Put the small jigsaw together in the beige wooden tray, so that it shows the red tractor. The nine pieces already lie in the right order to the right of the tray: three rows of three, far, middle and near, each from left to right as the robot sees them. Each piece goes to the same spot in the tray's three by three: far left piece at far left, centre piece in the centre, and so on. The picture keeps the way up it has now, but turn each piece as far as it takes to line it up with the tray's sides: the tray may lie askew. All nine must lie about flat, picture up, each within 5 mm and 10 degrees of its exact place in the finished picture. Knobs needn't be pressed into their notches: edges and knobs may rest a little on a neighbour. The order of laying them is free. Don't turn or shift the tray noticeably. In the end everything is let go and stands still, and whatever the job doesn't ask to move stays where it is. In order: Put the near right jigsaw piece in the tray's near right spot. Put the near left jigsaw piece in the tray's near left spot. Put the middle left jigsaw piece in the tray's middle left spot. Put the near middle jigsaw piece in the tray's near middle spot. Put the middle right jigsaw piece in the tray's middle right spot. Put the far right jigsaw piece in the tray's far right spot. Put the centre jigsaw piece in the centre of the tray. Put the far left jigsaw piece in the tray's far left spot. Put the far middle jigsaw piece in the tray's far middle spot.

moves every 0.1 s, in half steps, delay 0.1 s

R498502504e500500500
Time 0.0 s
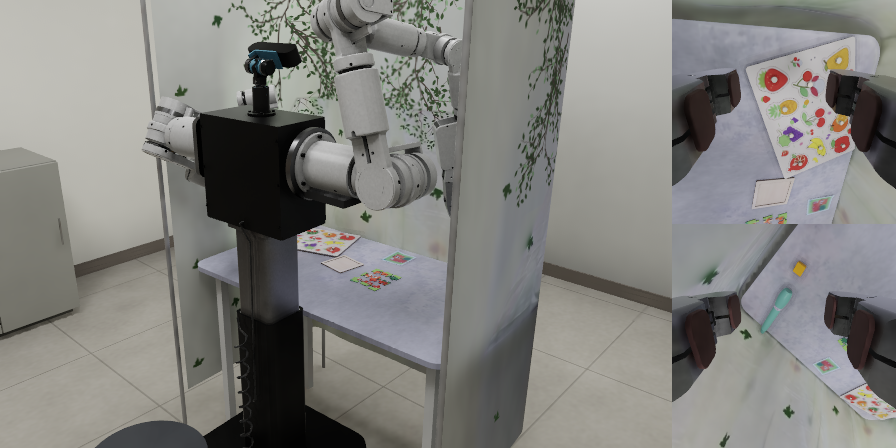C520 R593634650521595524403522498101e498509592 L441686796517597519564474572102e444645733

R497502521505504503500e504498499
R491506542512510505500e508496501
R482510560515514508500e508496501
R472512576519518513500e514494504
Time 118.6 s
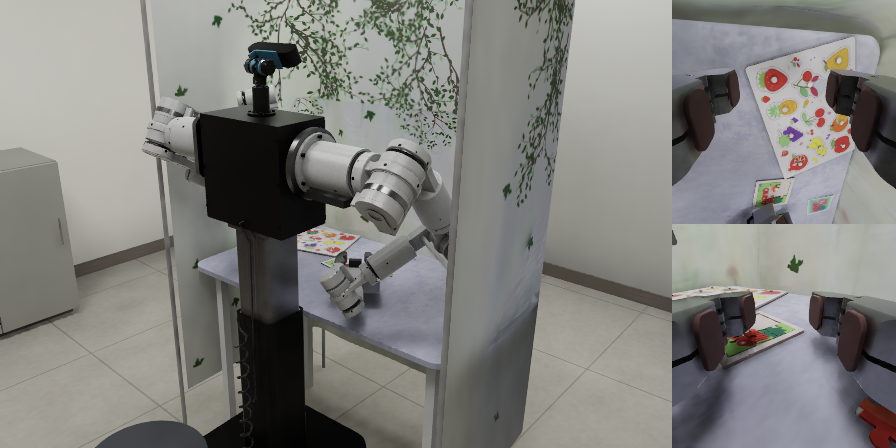C520 R517706736504508600600504495069e571643641 L441686796517597519564474572102e444645733

R508508435503476500500e499462524
R523506434502474499500e501460523
R537502435499476498500e502458521
R547500441497478497500e503460519
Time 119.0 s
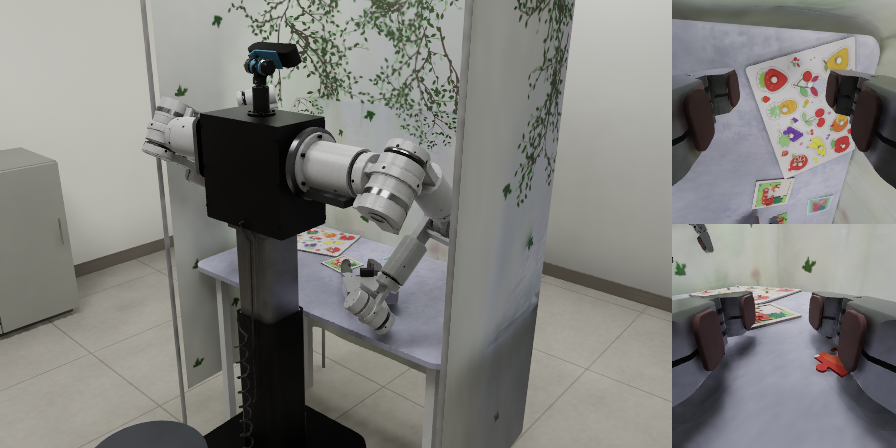C520 R520707722487506599599506512069e570636646 L441686796517597519564474572102e444645733

R553496448497480497500e500464516
R550494457497482497500e500470513
R541494471496488498500e502476509
R527496482497492497500e502482506
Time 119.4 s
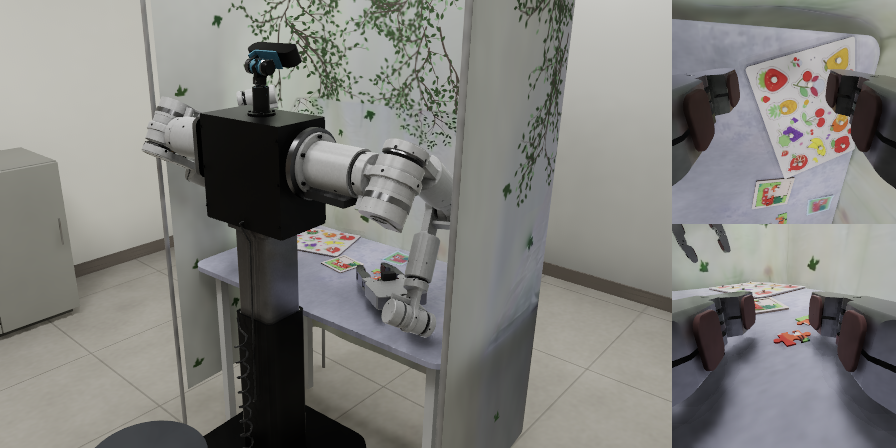C520 R530706712474508596597506526069e571630648 L441686796517597519564474572102e444645733

R510496494e500492503
hold
hold
hold
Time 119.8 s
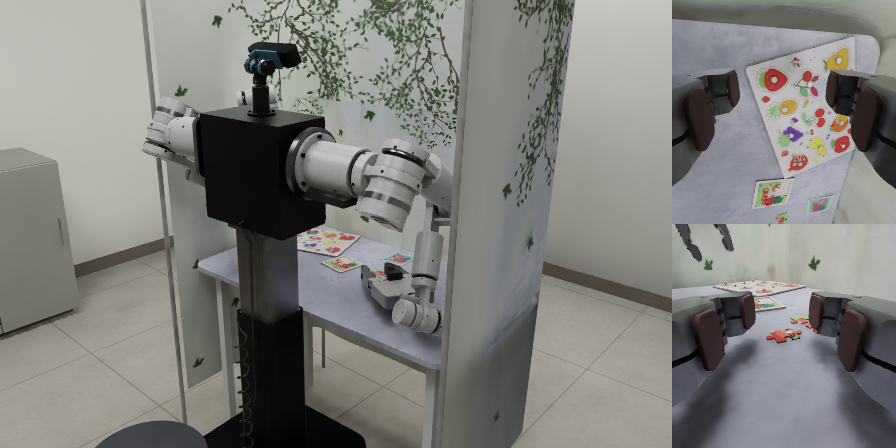C520 R532705711472509595596505528069e571629649 L441686796517597519564474572102e444645733

hold
R498514501e502508496
R500538500500500497500e506526485
R500542500e506530482
R502522499e502516490
hold
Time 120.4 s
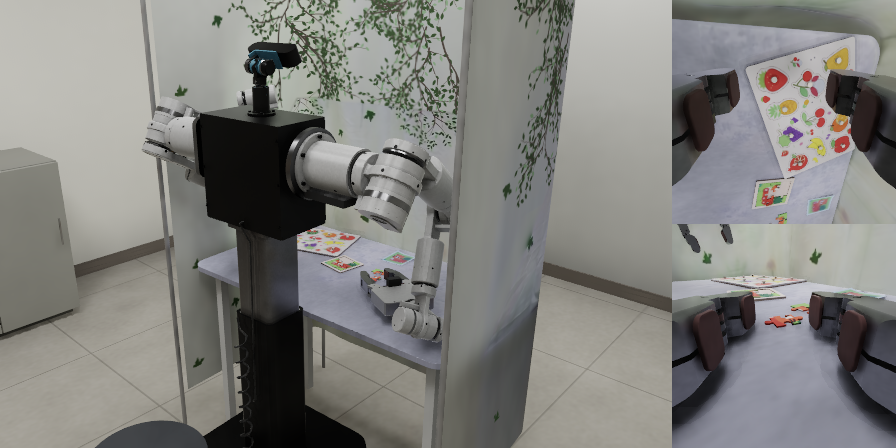C520 R532711711471509595596504528069e571632647 L441686796517597519564474572102e444645733

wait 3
Re500500500
R500502500500500497500e500500500
Re502500499
Re502500499
hold
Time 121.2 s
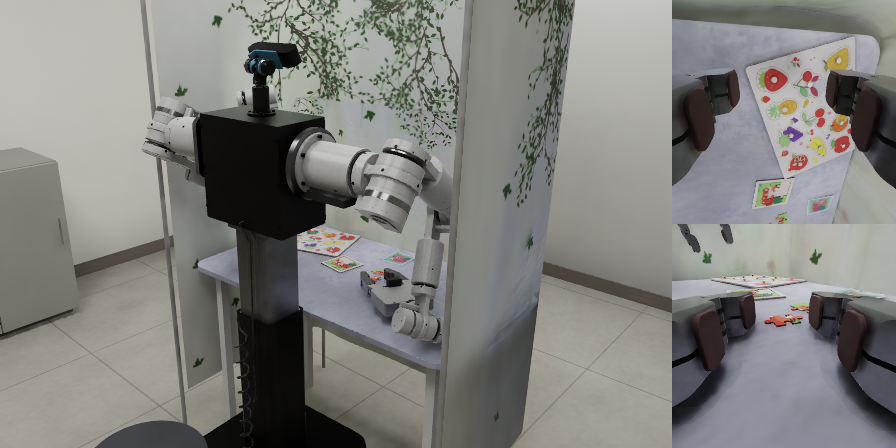C520 R532711711471509595596503528068e571632647 L441686796517597519564474572102e444645733

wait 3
R500500500500500500495
R500500500500500500495
hold
hold
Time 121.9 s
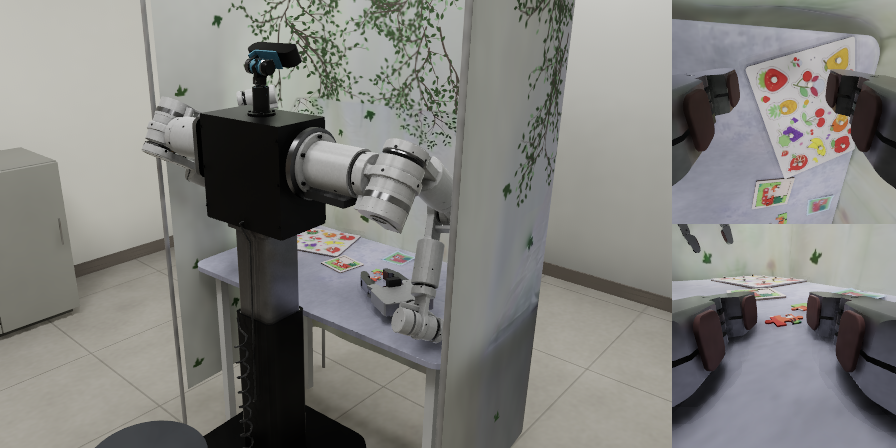C520 R532711711471509595596503528064e571632647 L441686796517597519564474572102e444645733

hold
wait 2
R500500500500500500494
R500500500500500500494
hold
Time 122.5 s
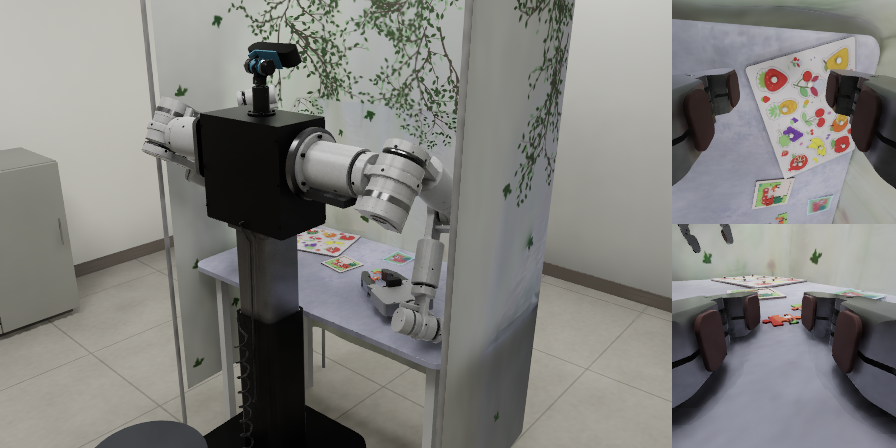C520 R532711711471509595596503528056e571632647 L441686796517597519564474572102e444645733

hold
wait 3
R500500500500500500495
R500500500500500500495
hold
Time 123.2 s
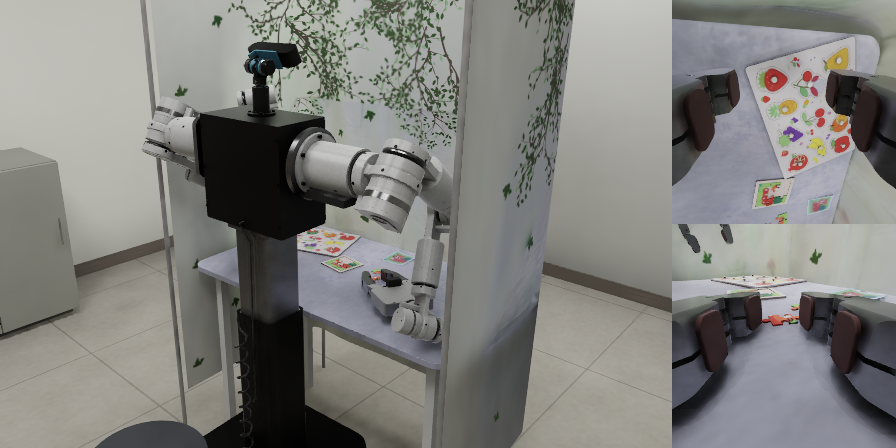C520 R532711711471509595596503528050e572632647 L441686796517597519564474572102e444645733

hold
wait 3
R500500500500500500494
R500500500500500500494
hold
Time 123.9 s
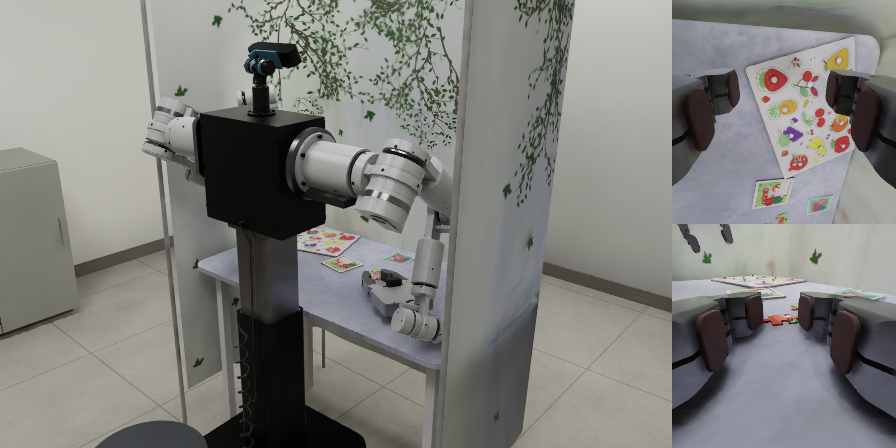C520 R532711711471509595596503528046e572632647 L441686796517597519564474572102e444645733

hold
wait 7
R500500500500500500514
R500500500502500499514
R500500500500500500505
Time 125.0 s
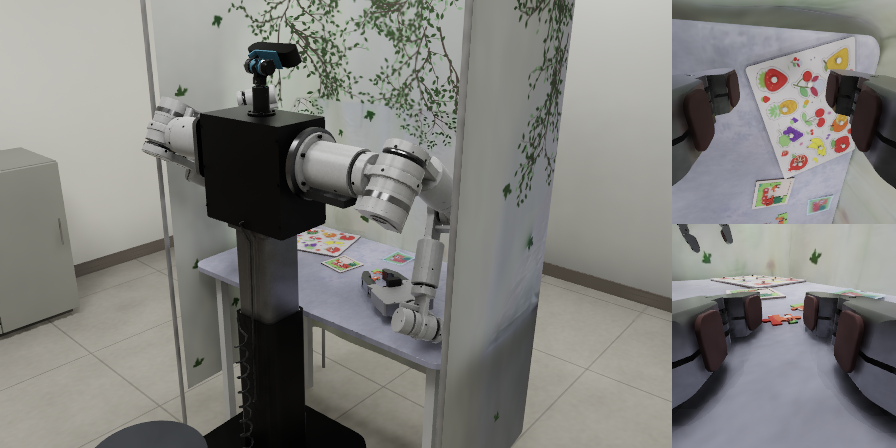C520 R532711711472509595596503528053e572632647 L441686796517597519564474572102e444645733

hold
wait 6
R497496503500508500500e494506500
R493486504500522500500e489514499
R490486503500524500500e489518499
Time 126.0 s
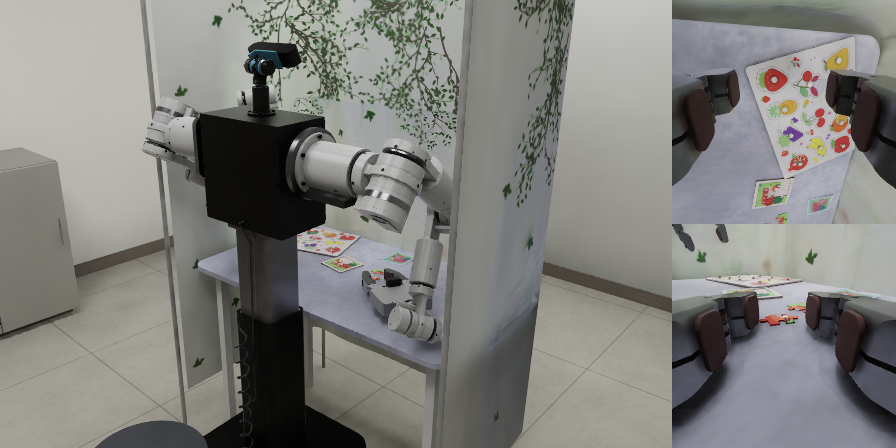C520 R533711711474509596597503526061e571633646 L441686796517597519564474572102e444645733

R493496501498512501500e493510498
hold
hold
hold
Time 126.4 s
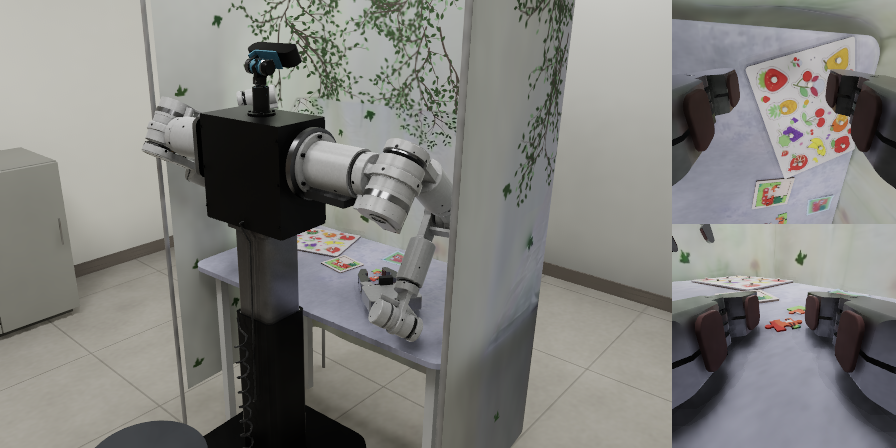C520 R531709712484510598599503515060e570635646 L441686796517597519564474572102e444645733

hold
R500504500e502506496
R500512500e502512493
R501512502500502500500e501514492
R500506500e500510494
hold
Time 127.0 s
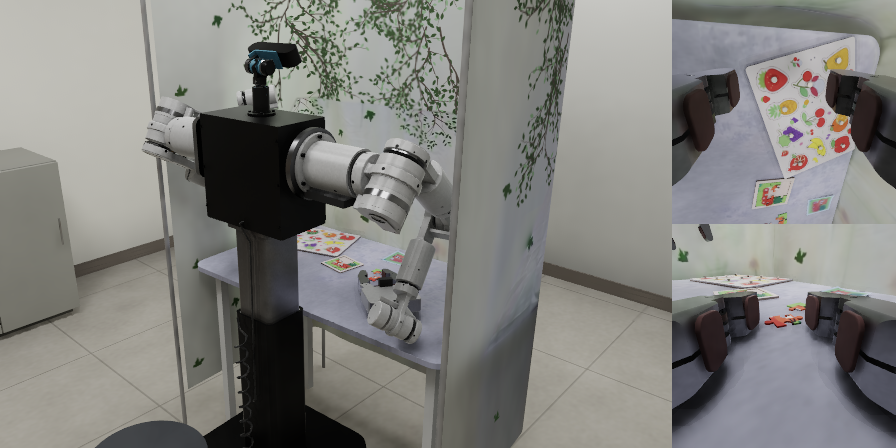C520 R531711712485509598599503515060e570636646 L441686796517597519564474572102e444645733

hold
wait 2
R500500500500500500493
R500500500500500500493
hold
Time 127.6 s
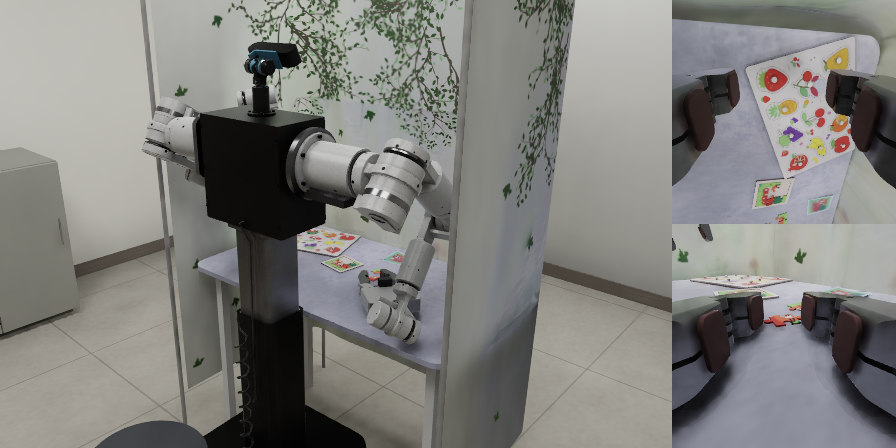C520 R531711712485509598599503515052e570636645 L441686796517597519564474572102e444645733

hold
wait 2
R502500499500500500493
R500500500500500500493
R500500500500500500505
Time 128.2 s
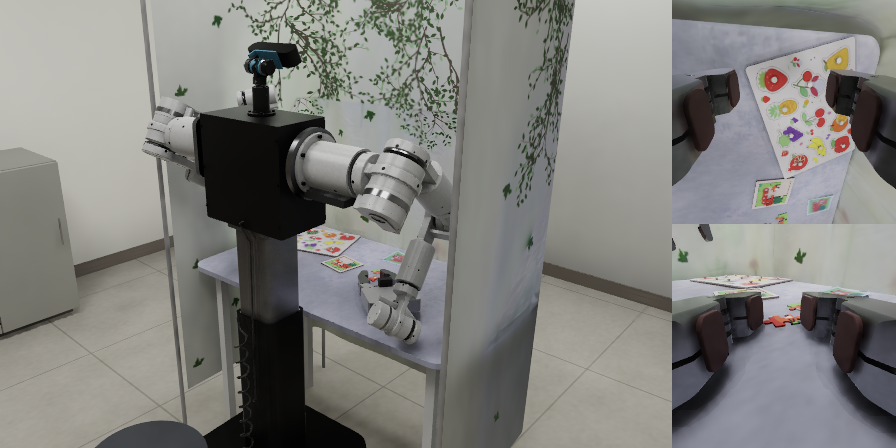C520 R531711712485509598599503515048e570636645 L441686796517597519564474572102e444645733

hold
hold
hold
hold
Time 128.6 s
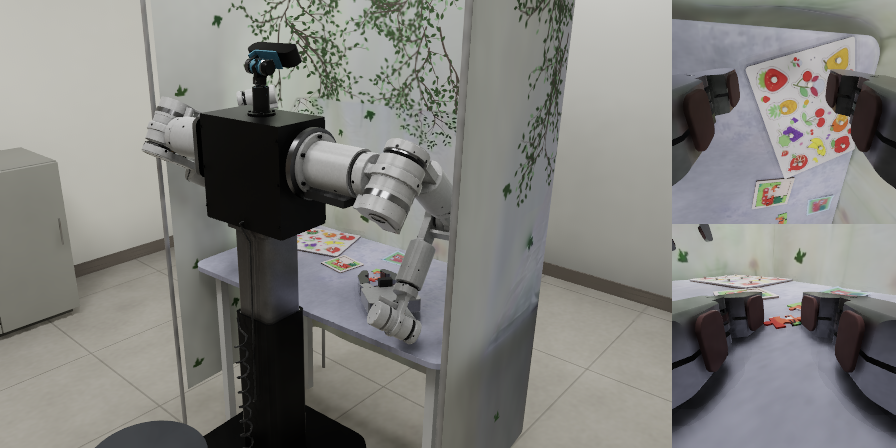C520 R531711712485509598599503514046e570635646 L441686796517597519564474572102e444645733

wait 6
R497486505e504490505
R492458512e510470512
R490452513e512464514
R496474508e505484506
R500494503
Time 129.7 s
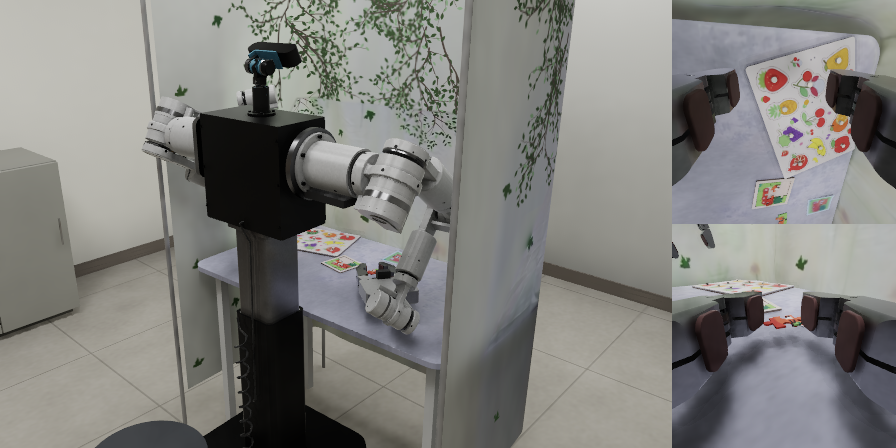C520 R529705713485510598599503515046e572631647 L441686796517597519564474572102e444645733

hold
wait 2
R489504512501498502500e500500500
R457510545500494503500e500494506
R425512582500488503500e499484511
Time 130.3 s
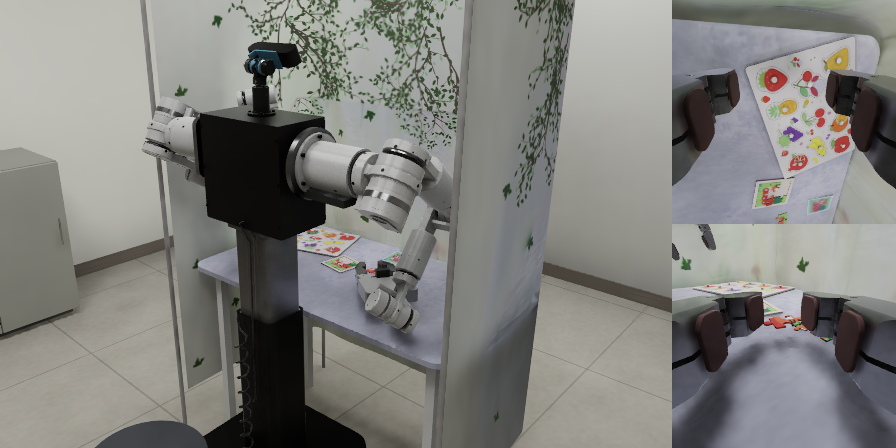C520 R527705716484510598599504516046e572630648 L441686796517597519564474572102e444645733

R406508606501486504500e499480514
R414500609501486502500e498480513
R432494597501488502500e499480511
R461492565503494500500e500488506
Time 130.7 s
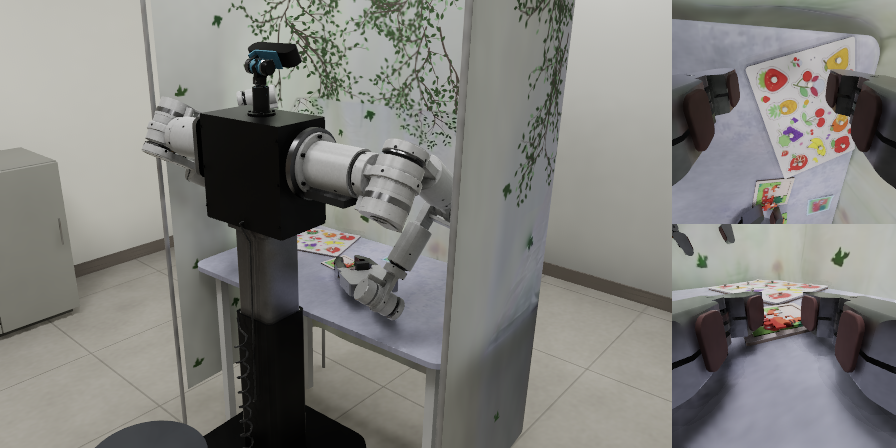C520 R509708736474510596596506526046e572626650 L441686796517597519564474572102e444645733

R487496524e500496503
R497498505
hold
hold
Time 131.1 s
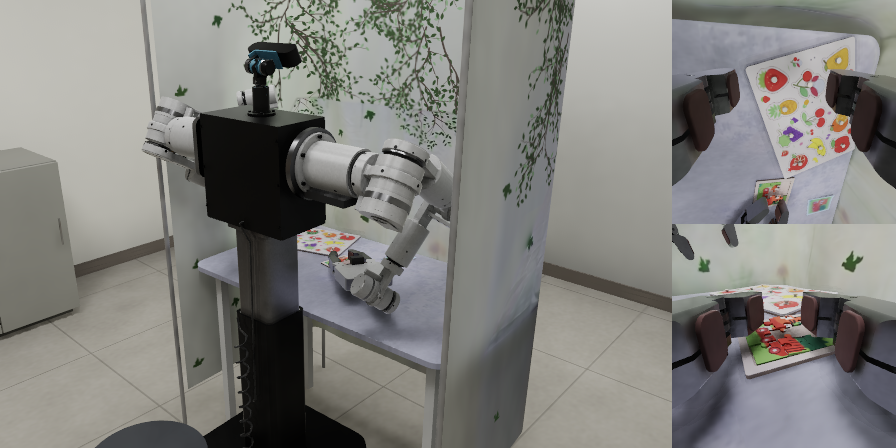C520 R505706742472508596596505528046e572625651 L441686796517597519564474572102e444645733

hold
R500504500e506500498
R503510500500498497500e514506491
R503512500500498494500e515506490
R506506500e508502494
hold
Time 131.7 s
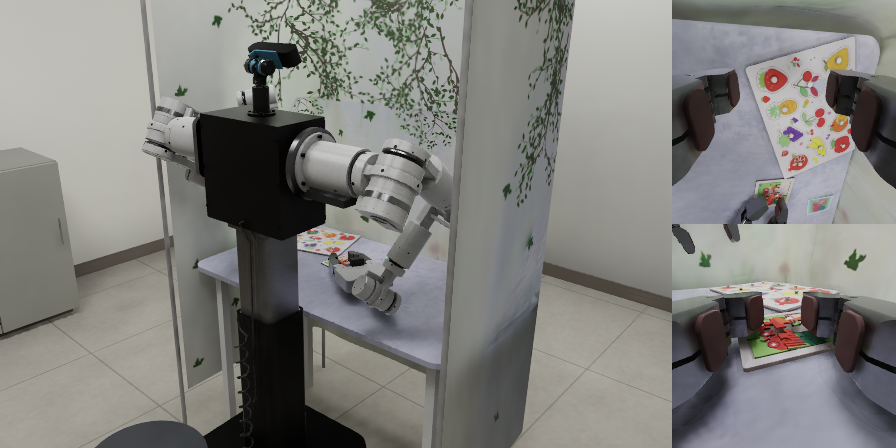C520 R505708742471509595596503529046e573626649 L441686796517597519564474572102e444645733

hold
hold
hold
R500500500500500500516
R500500500500500500516
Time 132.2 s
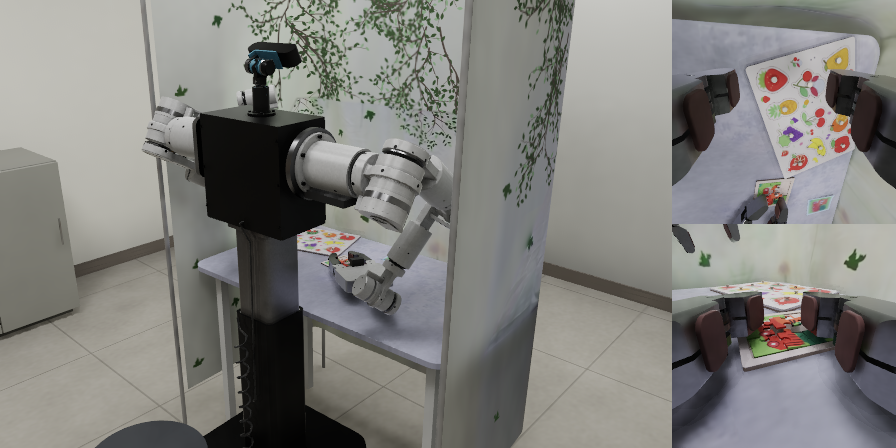C520 R505708742471509595596503529051e574627649 L441686796517597519564474572102e444645733

R500498500
R500494500
R508486494500500500510
R515480487500500500507
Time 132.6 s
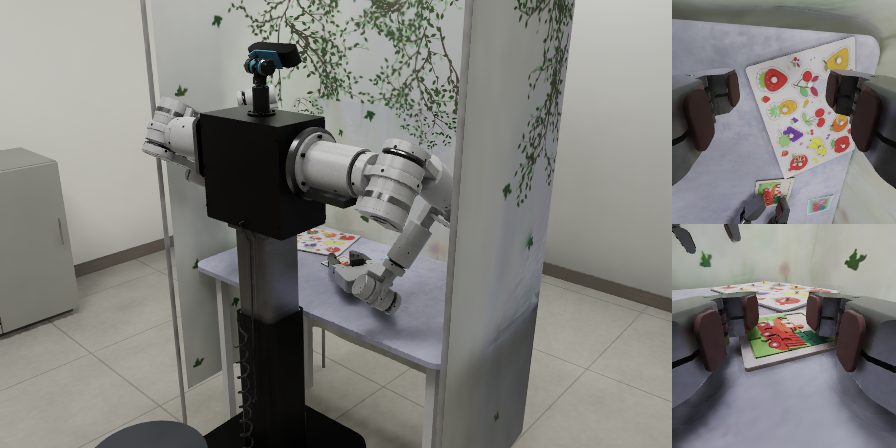C520 R505707742471509595596503529064e574626649 L441686796517597519564474572102e444645733

R512488492
R504498499
hold
hold
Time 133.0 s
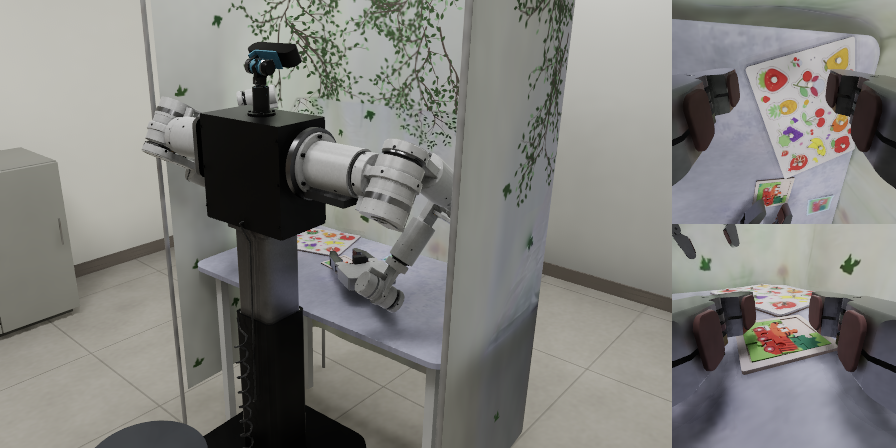C520 R507705741471509595596503529068e575624649 L441686796517597519564474572102e444645733

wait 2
R507498496498506504500e497504500
R530492483496520514500e489516499
R553490463494534521500e480530498
R563500447491540521500e475536498
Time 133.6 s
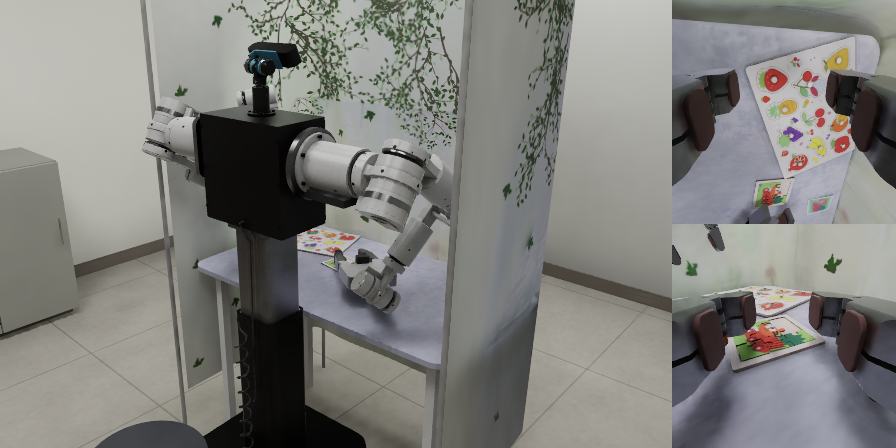C520 R514704738481509598598509518068e574626649 L441686796517597519564474572102e444645733

R563506441490536516500e476532497
R539506454493524511500e485520497
R512504480497510505500e493510498
hold
